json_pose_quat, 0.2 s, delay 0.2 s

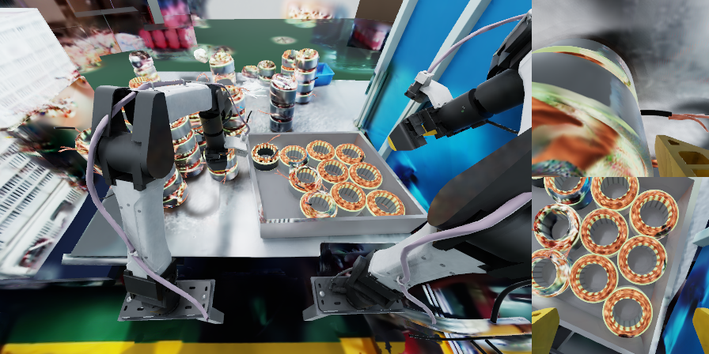R 276 -345 284, 42 21 -88, 42 -91 -1, 94. L 387 141 88, -2 1 -100, -99 -12 2, 48. Camera -75 1 567, 64 -2 -77, -2 -100 1
{"right": {"position": [0.276, -0.345, 0.284], "rotation": [0.058, -0.947, -0.208, -0.237], "gripper": 0.094}, "left": {"position": [0.387, 0.141, 0.088], "rotation": [0.002, 0.748, -0.663, -0.011], "gripper": 0.048}}

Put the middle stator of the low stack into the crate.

{"right": {"rotation": [0.059, -0.947, -0.209, -0.238]}, "left": {"position": [0.387, 0.141, 0.089], "rotation": [0.005, 0.750, -0.662, -0.013], "gripper": 0.000}}
